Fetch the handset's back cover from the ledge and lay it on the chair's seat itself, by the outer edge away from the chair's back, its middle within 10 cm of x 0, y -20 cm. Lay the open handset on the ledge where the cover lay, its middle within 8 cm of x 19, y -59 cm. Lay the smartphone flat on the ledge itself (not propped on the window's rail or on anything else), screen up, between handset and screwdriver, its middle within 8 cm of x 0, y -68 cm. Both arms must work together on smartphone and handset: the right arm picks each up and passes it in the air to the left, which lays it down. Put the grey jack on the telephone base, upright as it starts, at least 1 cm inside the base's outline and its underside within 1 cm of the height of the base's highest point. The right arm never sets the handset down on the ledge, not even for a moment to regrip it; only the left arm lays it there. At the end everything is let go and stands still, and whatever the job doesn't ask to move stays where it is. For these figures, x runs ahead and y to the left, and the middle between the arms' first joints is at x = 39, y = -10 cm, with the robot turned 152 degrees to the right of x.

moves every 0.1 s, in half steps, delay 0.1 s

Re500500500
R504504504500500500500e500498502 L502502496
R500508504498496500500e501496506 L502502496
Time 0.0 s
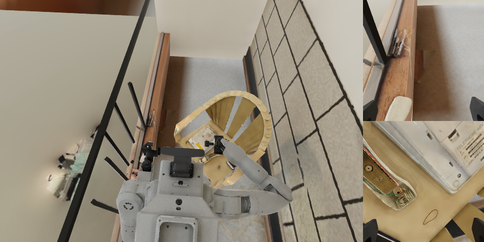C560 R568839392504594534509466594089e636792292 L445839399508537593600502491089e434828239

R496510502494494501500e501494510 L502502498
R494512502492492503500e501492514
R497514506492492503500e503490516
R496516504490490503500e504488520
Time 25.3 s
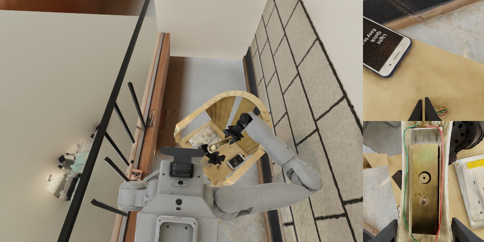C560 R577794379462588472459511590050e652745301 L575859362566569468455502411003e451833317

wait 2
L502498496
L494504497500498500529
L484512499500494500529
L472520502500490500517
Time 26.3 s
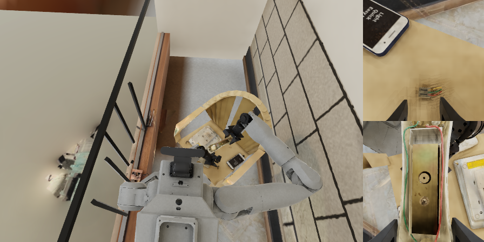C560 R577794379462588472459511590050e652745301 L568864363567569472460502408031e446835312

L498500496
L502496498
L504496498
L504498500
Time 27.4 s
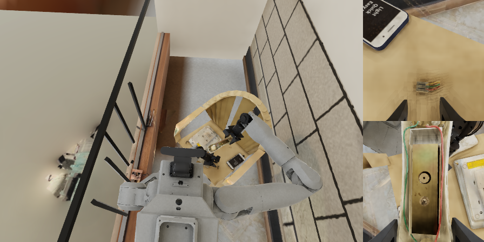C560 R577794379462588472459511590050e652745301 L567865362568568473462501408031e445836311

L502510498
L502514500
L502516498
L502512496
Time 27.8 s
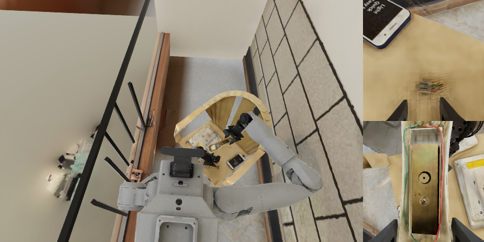C560 R577794379462588472459511590050e652745301 L568866363568569474463501407031e445836311

L502510498
L502512498
L500514498
L498514498
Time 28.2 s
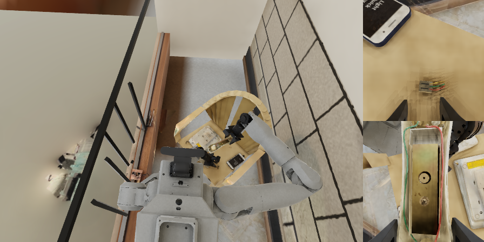C560 R577794379462588472459511590050e652745301 L568868363568568474463501407031e445836310

L500514498
L500514498
L500514498
L500514498
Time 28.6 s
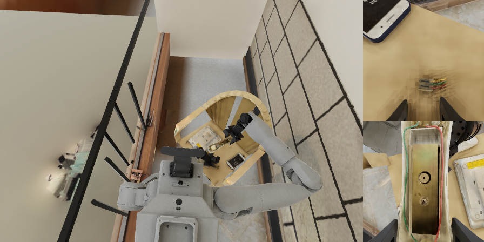C560 R577794379462588472459511590050e652745301 L568870363568568474463501407031e446836310

L500516498
L500500500
L500500500
hold
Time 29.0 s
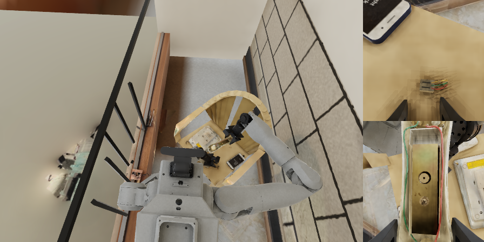C560 R577794379462588472459511590050e652745301 L568870363569567473463501407031e446836310

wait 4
L502502498
L506500496
L513498493
L519498488
L523498486
L521500486
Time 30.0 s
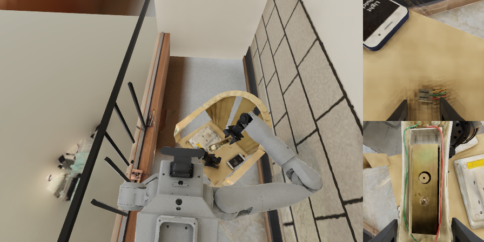C560 R577794379462588472459511590050e652745301 L571870361568568473462502408031e447836310

L515500493
L508498497
L502500500500500500477
L500500500500500500477
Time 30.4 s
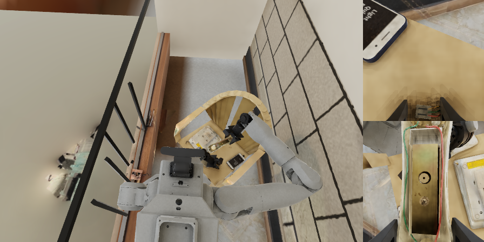C560 R577794379462588472459511590050e652745301 L574870360568568473462502408025e449836310

L500500500500500500488
L500500500500500500495
L500500500500500500495
L500500500500500500495
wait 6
L500492500
L500484500
L500466500
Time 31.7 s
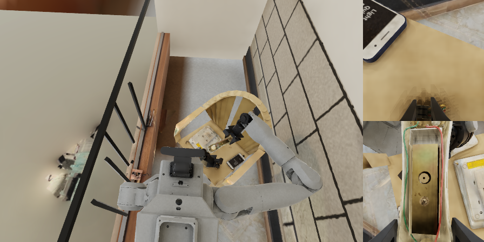C560 R577794379462588472459511590050e652745301 L574870360568568473462501407013e449836310

L500452502
L500450500
L500454504
L498472504
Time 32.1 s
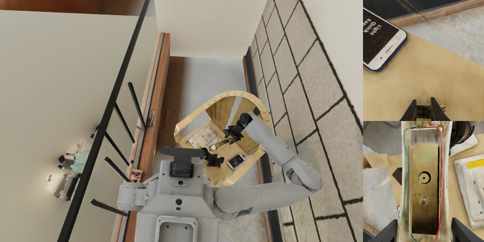C560 R577794379462588472459511590050e652745301 L574862359568567472462501407013e449835310

L498486504
L498496502
hold
hold
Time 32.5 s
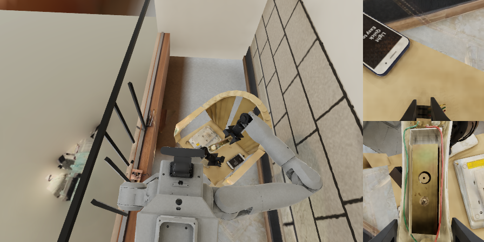C560 R577794379462588472459511590050e652745301 L574859359569567473462501408013e449835311

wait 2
L491496533500488500490e496500500
L465488613500458498490e488500503
L423480701500424496504e478500504
L372480746500406500500e470500507
L352492715498416504500e470500505
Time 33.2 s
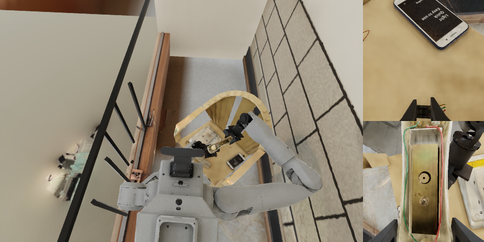C560 R577794379462588472459511590050e652745301 L564856387574567499498502400013e448835312

L390498630498446504490e480500502
L457504540498480500490e492502497
L505504488496500498504
L515500483
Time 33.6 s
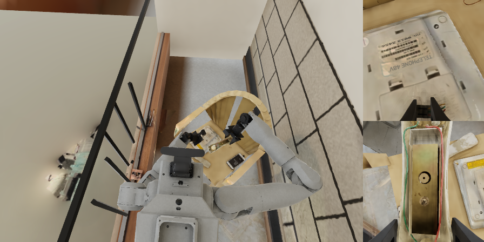C560 R577794379462588472459511590050e652745301 L544856413568569525532503405013e443835313

L508496497
L504496500500500498490
hold
L502498500500500498504
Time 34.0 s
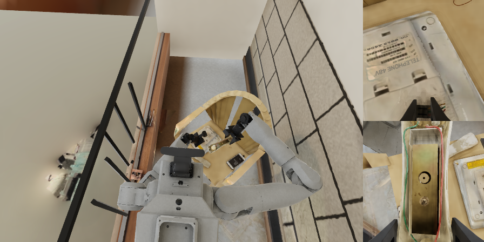C560 R577794379462588472459511590050e652745301 L546856411569569523530501405013e443835313

hold
hold
L500498500500500500490
hold
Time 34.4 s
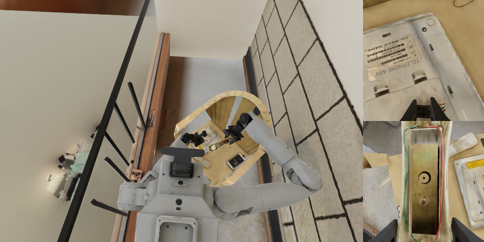C560 R577794379462588472459511590050e652745301 L546856411569569523530501405013e444835313

L500504500500500500504
L500510500
L500520498
L502522500500500500490
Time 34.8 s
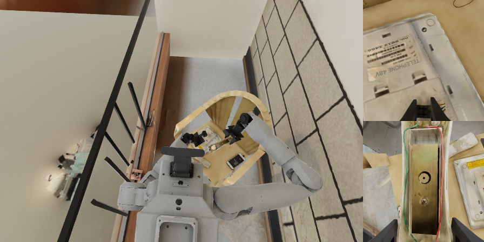C560 R577794379462588472459511590050e652745301 L546856411569568523530501405013e444835313

L500528498
L498526498500500500504e513504485
L500518498500500500518e515504485
L502512496500500500518
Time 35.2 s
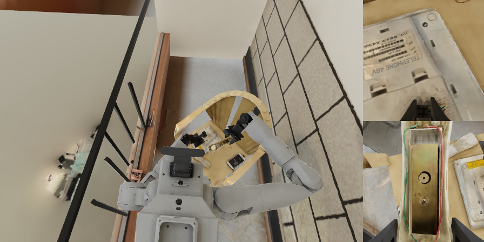C560 R577794379462588472459511590050e652745301 L546859412570568523530501405013e444835312

Re502488500 L504506496500500500513
Re502488500 L502504498
R500492504 L500504498
R500492504 L500504498
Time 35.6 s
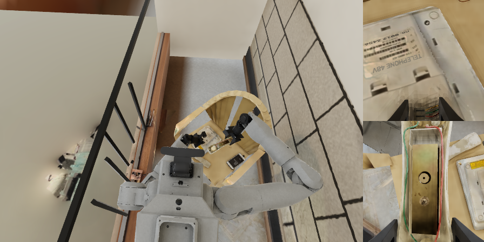C560 R577794379462588471458512590050e652744301 L546860412570568524531501405029e446836310

L498496498
R498508496 L496490498
L485476491
L477462486500498500500
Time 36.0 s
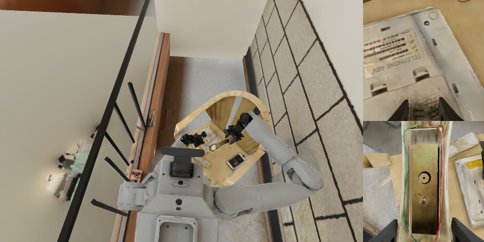C560 R577793379462588472458511590050e652744301 L546859412570567524531501405029e445836309

L455456466504492498540e478512448
L435462447504488498540e469516416
L415474417504484496527
Re502488500 L401484398504482496507
